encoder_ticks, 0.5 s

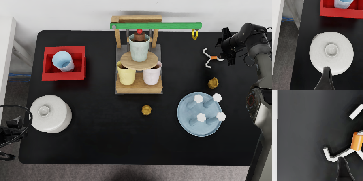R joints -9 148 -121 9 54 68, 545 -360 74, 23 8 -97, -96 -14 -24, 33. L joints 6 51 -45 -2 53 1, 229 315 324, 55 4 -83, 8 -100 0, 57. Camera 149 -6 859, 28 -1 -96, -2 -100 0
1941,3731,673,2146,2667,2823,33,2114,2627,1541,2026,2656,2054,57

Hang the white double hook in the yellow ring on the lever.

1933,3763,616,2152,2737,2856,33,2112,2628,1532,2025,2670,2055,58
